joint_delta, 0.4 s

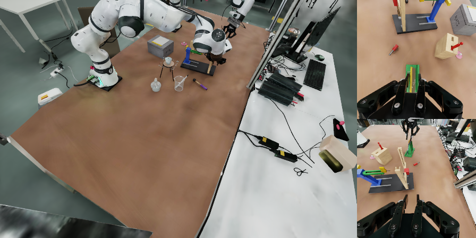R joints 2 47 30 -79 15 133 -80, 679 -109 186, -2 57 -82, 100 4 0, 30. L joints 8 36 -19 -92 -11 114 95, 613 363 135, -26 -33 -91, -96 18 21, 29. Camera 860 -1147 876, -22 54 -81, 89 46 7

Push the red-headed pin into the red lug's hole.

R500500500500500500500499 L501500500506498492500501
